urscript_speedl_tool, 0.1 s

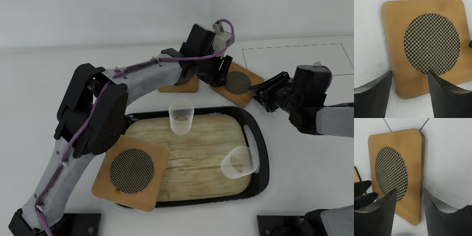R 264 548 336, -9 62 78, 59 66 -46, 38. L 145 550 394, 72 60 36, 61 -30 -73, 51. Camera 576, -1 92 40, 100 1 0

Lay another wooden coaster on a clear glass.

speedl(in_tool([0.003, -0.009, 0.005, 0.30, -0.19, 0.24]), a=5) # right
rq_move(143) # right
speedl(in_tool([0.003, -0.004, 0.002, 0.00, 0.00, 0.00]), a=5) # left
rq_move(105) # left
